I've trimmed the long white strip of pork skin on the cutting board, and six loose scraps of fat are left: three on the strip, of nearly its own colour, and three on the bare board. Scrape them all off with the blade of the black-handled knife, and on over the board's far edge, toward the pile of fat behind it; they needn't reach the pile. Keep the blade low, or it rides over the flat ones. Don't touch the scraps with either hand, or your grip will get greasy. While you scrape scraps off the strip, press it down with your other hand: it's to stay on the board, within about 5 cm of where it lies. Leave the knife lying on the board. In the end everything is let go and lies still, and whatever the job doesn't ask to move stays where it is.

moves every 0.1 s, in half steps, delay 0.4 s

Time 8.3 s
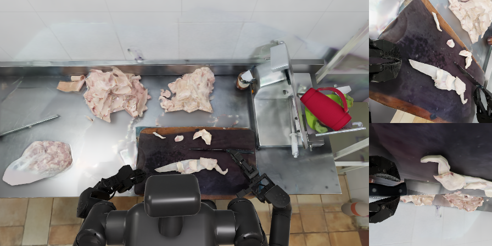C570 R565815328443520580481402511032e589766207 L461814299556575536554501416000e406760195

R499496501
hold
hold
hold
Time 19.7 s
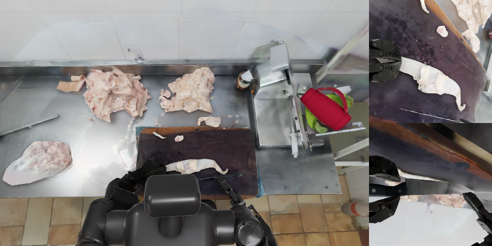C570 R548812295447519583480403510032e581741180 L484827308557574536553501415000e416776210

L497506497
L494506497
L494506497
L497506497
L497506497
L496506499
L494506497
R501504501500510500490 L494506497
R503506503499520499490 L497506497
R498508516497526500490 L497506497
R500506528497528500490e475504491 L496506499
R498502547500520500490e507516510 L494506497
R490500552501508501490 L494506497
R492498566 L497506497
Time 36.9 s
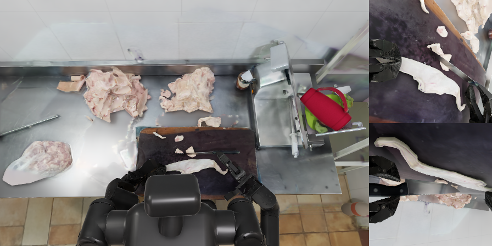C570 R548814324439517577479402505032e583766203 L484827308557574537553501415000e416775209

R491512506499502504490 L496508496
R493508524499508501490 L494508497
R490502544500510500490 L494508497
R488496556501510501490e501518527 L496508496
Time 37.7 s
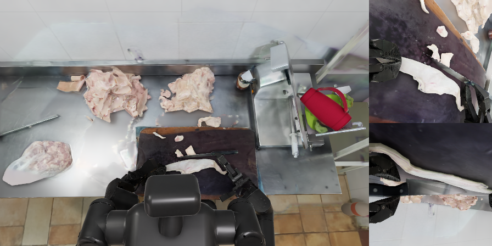C570 R547817329446517582480402507032e581768203 L484827308557574537553501415000e416775209

R488490573503502500490 L494508497
R487490575e507520558 L496508496
R487488575503504503490e505518557 L496508496
R487490572501504501490 L496508496
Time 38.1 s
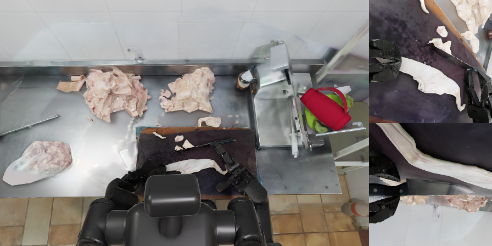C570 R545818344447518583480402508032e582773214 L484827308557574537553501415000e416775209

R485488568501506501490 L493498496
R485484568501506501490 L490488496
R483458537 L480468494
R484432510501502501490e514492492 L476450498
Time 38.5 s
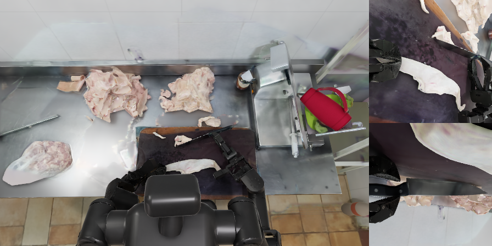C570 R544818358450518585480402509032e582777224 L484827308557574537553501415000e415775210

R466438466501498501490e515484458 L455446505503494500500
R444466429500492500490 L436450509503490500500
R424488412497490503490 L424456508501490501500
R422492414499492501490 L416456509501488501500
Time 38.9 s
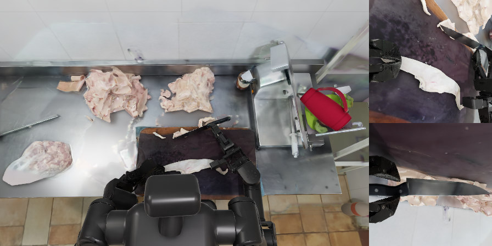C570 R541809364453518586480402510032e580778225 L479820307556575536554500416000e413774209

R413496417499494501490 L415456511501488501500
R409500419499494504490e491478445 L416456509501488501500
R423500436499494504490e505478462 L433464509501490501500
R438502449499494501490 L450474507500492500500
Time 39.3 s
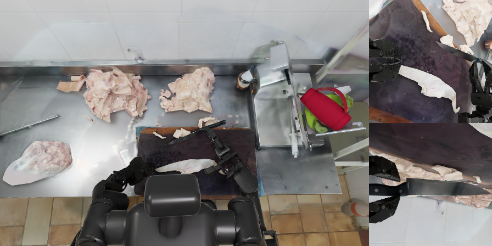C570 R531806351449519584479403509032e580775216 L467813308554574540559501419000e411772207

R468496473 L476486504e510502496
R483496486 L490494501e510502496
R496494496
R494494497
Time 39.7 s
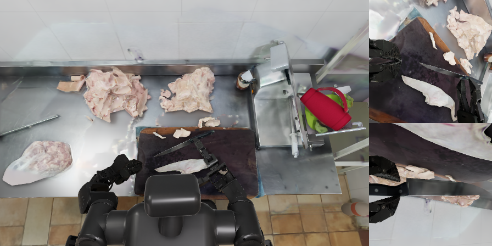C570 R516807339447519583479403509032e577772208 L453806310551575543564500423000e410770205

R494494497
R494494497
R494496497
R497498497
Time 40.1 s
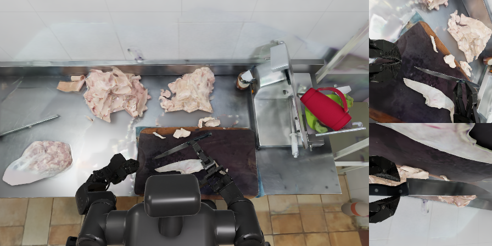C570 R516807338447519583479403509032e577772206 L453805310551575543565501424000e411771204

hold
hold
hold
hold
R506504500489502500490
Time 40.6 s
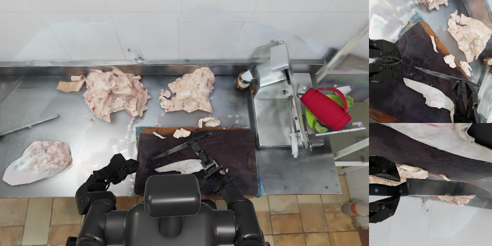C570 R515806338447519583480402509032e577772206 L453805310551574543565501424000e411771204

R514510500477506497490
R527512502463514494490
R534514500451518492490e508500506
R534510500446520494490e510508521
R530508499448516492490
R527506502449516494490
R528504509451520495490
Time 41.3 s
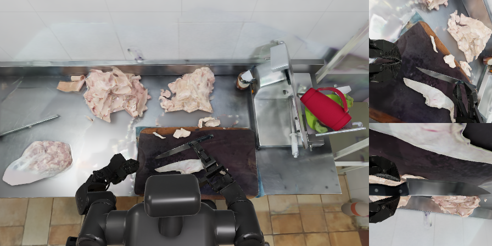C570 R521812337457548577479412543032e576773208 L453805310551574543565501424000e411770204

R527502510451520495490e493538596
R525502512451518495490e506532615
R528504512451516492490
R530506513448518492490
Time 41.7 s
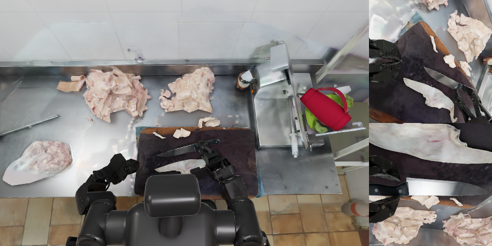C570 R527816335468575558481435573032e575777216 L453805310551574543565501424000e411770204

R527504516449518494490e503506634
R527504516449518494490e603454668
R528516514462512493490
R544530516475508486490e577446598
